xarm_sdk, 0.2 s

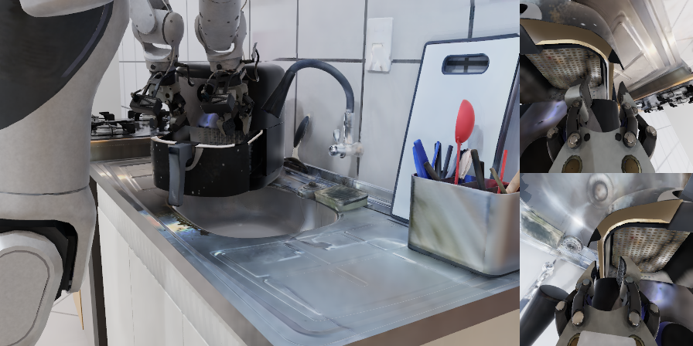R 425 160 154, 17 1 -99, -64 76 -10, 37. L 300 310 161, 12 25 -96, -64 76 12, 43. Camera -90 -913 320, 46 86 -22, 88 -47 0
right.set_servo_cartesian([425.2, 159.6, 153.8, -174.2, 7.8, -139.4])
right.set_gripper_position(261)
left.set_servo_cartesian([299.8, 309.7, 160.9, 173.1, 14.8, -141.4])
left.set_gripper_position(305)

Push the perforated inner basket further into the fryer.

right.set_servo_cartesian([411.4, 144.6, 174.3, -174.3, 11.0, -136.9])
right.set_gripper_position(164)
left.set_servo_cartesian([292.4, 276.2, 182.1, 175.3, 16.2, -141.9])
left.set_gripper_position(402)
